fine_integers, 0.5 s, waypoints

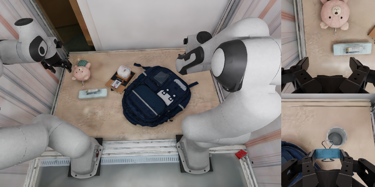R 508 -327 166, 40 -4 -91, -3 -100 4, 49. L 400 433 235, 0 0 -100, 0 -100 0, 85. Camera -163 -24 951, 48 1 -88, -3 -100 -2
50816,-32708,16608,30340,-306,6412,4869,40042,43327,23502,-31409,69,-5,8490

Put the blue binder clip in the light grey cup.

54076,-35347,14771,30328,-948,7164,868,40013,43326,23499,-31410,67,-4,8500
